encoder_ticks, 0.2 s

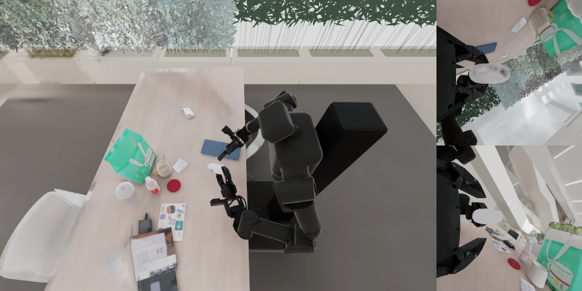R joints 35 -45 10 -119 -84 9 42, 294 -90 184, 52 84 16, 46 -12 -88, 108. L joints 23 20 -5 -121 68 46 -35, 292 -15 189, 37 -92 11, -43 -7 90, 59. Camera 280 528 1220, 3 -57 -82, -100 -5 0
2451,1534,2160,694,1093,2155,2521,108,2315,2280,1991,667,2819,2574,1654,59

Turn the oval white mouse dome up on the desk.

2472,1445,2105,685,1106,2179,2522,108,2327,2308,2007,625,2810,2594,1702,19
